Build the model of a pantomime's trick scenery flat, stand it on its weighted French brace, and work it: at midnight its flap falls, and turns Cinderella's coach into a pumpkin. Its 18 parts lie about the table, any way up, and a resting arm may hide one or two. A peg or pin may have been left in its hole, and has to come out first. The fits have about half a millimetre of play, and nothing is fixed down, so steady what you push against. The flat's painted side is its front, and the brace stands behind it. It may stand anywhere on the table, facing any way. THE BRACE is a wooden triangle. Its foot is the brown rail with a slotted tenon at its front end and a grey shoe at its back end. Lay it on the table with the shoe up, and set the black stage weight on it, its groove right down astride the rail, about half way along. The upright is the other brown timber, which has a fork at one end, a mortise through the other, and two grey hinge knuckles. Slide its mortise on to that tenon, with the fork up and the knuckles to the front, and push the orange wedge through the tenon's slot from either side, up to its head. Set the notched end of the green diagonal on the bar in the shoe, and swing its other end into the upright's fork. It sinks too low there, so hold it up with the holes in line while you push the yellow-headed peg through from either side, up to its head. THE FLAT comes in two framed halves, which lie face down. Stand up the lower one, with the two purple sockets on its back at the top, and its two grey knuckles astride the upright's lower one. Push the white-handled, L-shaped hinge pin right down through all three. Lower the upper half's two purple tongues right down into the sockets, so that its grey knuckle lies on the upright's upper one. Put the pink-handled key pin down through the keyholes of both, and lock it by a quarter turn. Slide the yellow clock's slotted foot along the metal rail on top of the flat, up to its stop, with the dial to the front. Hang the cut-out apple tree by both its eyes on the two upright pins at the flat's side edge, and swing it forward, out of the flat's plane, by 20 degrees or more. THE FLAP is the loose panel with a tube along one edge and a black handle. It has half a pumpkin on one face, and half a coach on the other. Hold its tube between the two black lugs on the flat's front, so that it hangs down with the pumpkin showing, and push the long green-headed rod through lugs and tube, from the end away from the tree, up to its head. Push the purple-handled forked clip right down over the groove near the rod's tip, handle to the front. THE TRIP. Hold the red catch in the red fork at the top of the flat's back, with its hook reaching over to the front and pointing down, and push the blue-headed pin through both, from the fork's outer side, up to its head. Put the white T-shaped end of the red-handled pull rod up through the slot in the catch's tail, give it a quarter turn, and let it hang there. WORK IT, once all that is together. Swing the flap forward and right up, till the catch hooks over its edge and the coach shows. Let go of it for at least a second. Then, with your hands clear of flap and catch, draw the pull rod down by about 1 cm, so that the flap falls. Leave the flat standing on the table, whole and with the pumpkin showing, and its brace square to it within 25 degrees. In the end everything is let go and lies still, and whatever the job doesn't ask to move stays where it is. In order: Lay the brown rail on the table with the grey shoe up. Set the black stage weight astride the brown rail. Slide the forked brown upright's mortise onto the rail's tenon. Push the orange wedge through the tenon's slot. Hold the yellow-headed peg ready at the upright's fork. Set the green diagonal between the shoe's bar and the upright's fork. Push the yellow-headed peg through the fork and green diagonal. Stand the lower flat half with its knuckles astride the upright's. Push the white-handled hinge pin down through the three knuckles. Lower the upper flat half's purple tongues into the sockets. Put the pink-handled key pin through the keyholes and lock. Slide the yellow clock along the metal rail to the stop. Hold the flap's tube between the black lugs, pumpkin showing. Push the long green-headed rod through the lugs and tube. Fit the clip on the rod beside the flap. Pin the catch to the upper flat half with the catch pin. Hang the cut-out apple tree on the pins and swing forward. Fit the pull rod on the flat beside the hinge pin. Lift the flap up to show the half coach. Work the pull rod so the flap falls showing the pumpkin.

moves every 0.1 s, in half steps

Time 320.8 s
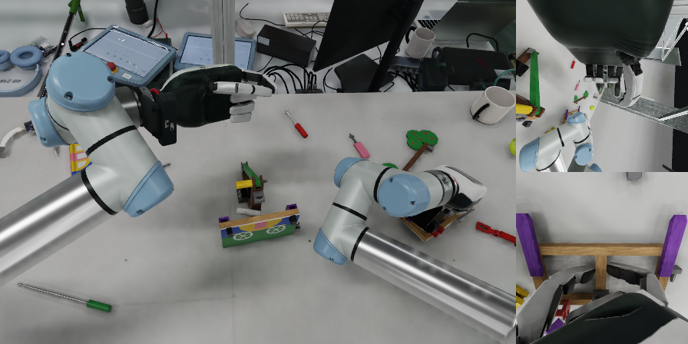C558 R622692350510598485584500554014 L509605364592475469540555574023

R502466498 L495506505502506490506
R498440500 L482516506505510479505
R495428503502500502491 L472524508504512472500
R462442514507494516491 L449532499506518463500
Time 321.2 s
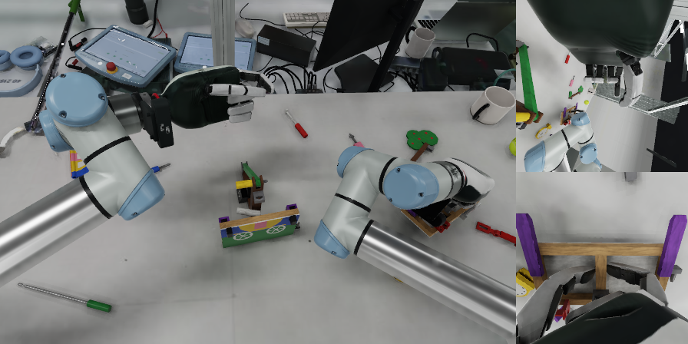C558 R621682351508599486584501555014 L506607365585463462552546572025

R432464521510490529491 L438534486507522461500
R395478529515484540491 L413536468508524457500
R378474530516482547491 L399534457505526458500
R366468531519478550491 L387534446505526462500
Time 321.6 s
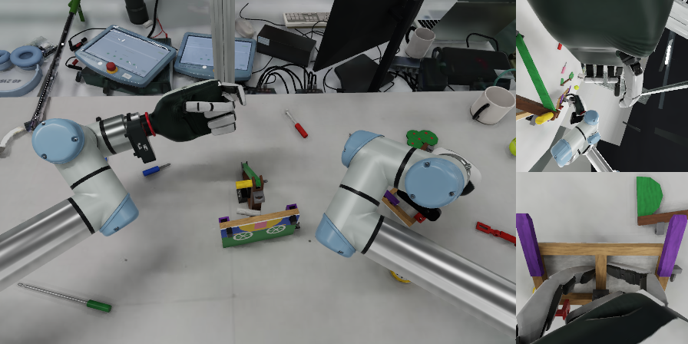C558 R601677356484599495575516564014 L490612360565445448573525564025

R365464527518478549491 L388530444504524466500
R366458523518478547491 L403526447504518472500
R363458516516476547491 L418520455503516478500
R366450511514476546491 L442514466501510486500
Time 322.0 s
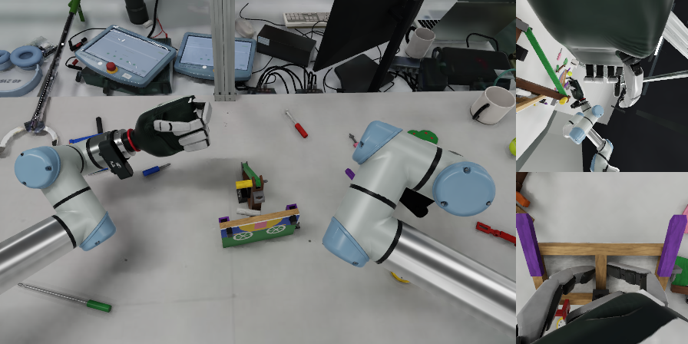C558 R576670360455589501558529576014 L473615351548437439583510555025

R368446505515474544491 L457512474500508492500
R371434499515476544491 L477510484
R376428494515476542491 L486508491
R378420485513476542491 L495506497
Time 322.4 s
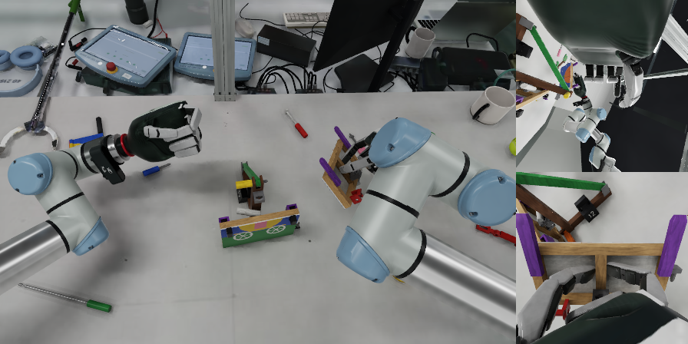C558 R554660360434575500538534586014 L469616348545436438585508553025

R384416480513474540491 L497504497
R389408473514474538491
R395404468512474538491
R401398459512474538491
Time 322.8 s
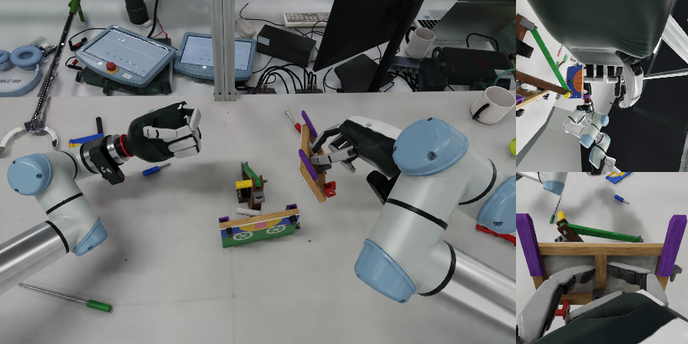C558 R531641354416554491512533594014 L469616348545436438585508553025

R405396456512474538491
R411392451514474536491
R412394447512474536491
R410396443514472538491
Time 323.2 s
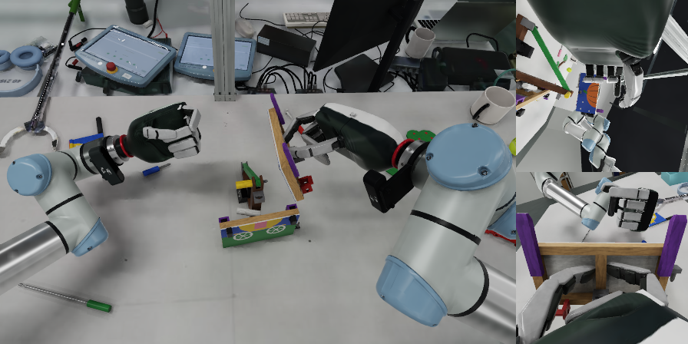C558 R516624346409537482491526596014 L469616348545436438585508553025

R409402442513470542491
R407414438515466544491
R408420434514464546491
R418434438515466544491
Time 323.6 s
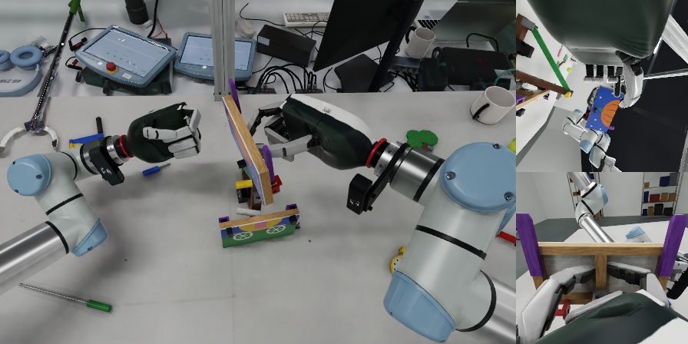C558 R496605334408510462463509592014 L469616348545436438585508553025

R427442444513468542491
R437460469509476533491
R441470491506480526491
R455486508505490515491
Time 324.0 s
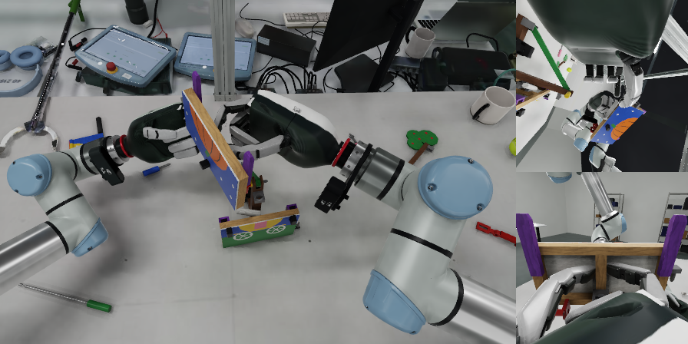C558 R485598329414494449449494586014 L469616348545436438585508553025

R467490511504494509491
R488496509
R495496505
R502496502
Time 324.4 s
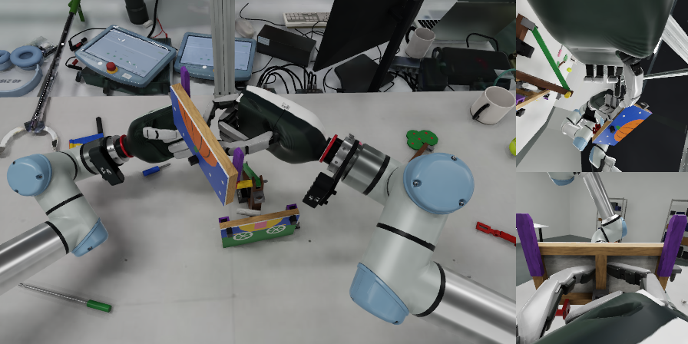C558 R482597330415493447448492585014 L469616348545436438585508553025

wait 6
L504494491501500496500
L507490479501498494500
L513482472
L514478473
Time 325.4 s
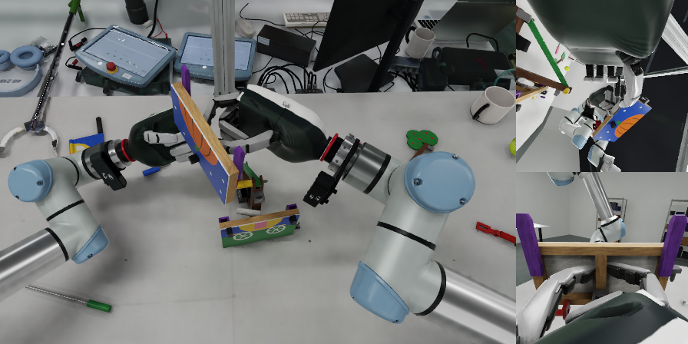C558 R482597330415493447448492585014 L470614344544435438584506553025

L516476477
L515478479
L511484486
L509488490
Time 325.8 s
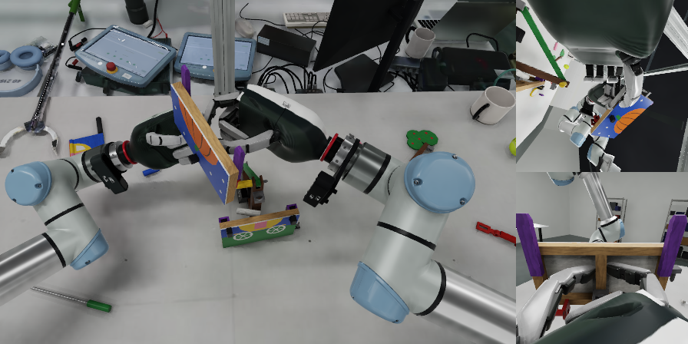C558 R482597330415493447448492585014 L473611341544435438584506553025

L503494495
L502496498
hold
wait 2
L502498500498500500495
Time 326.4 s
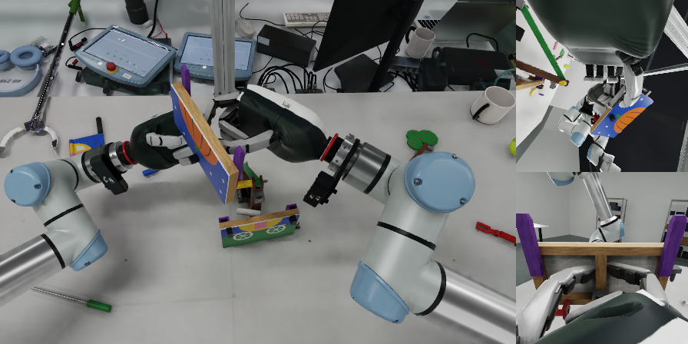C558 R482597330415493447448492585014 L473610340544435438584506553025

L504496499498500498495
L507494497500500498488
L505496497500500500488
L502496498500500500484
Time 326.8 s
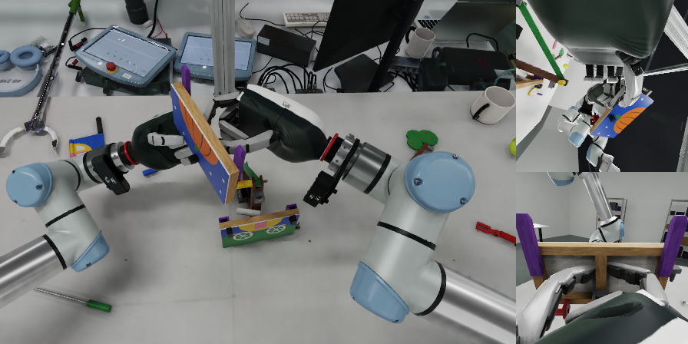C558 R482597330415493447448492585014 L474610340544434439584506554017

L500498498500500500487
L500498498500500500488
L500498498500500500488
hold
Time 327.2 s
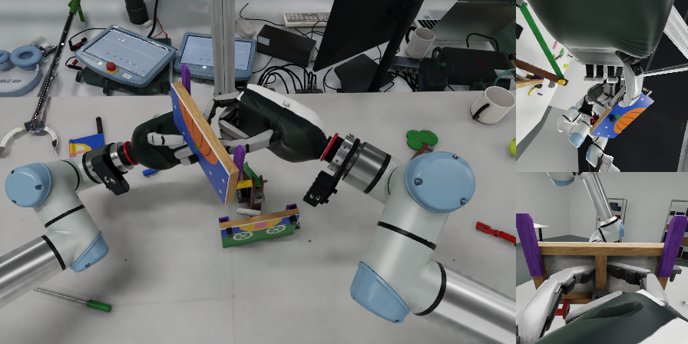C558 R482597330415493447448492585014 L474610340544434439584506554017

hold
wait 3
R500502500498500500514
R500502500498500500507
hold
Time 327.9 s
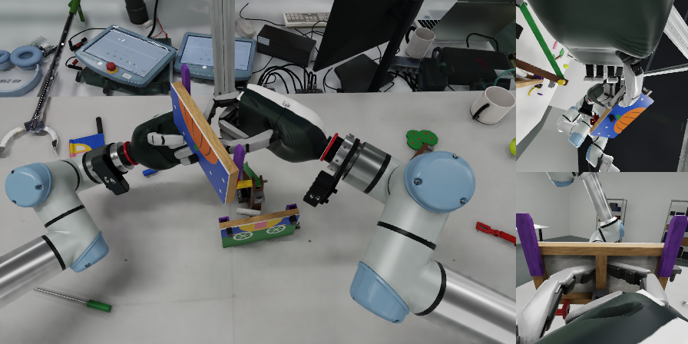C558 R482597330415492447448492585014 L474610340544434439584506554017

hold
hold
hold
R504504501500500498515
R508504502500500498515
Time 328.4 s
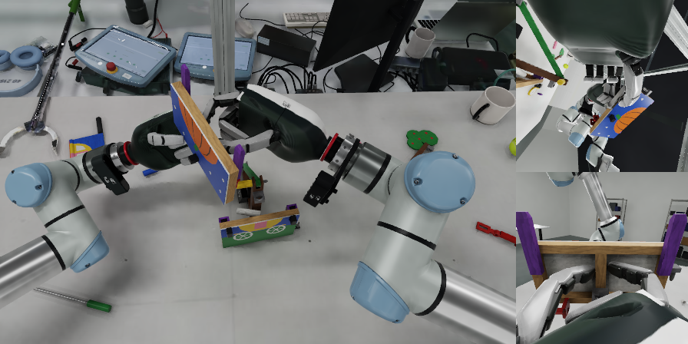C558 R482597330415493447448492585018 L474610340544434439584506554016

R508502502500500500508
R504500499
R502498498
hold
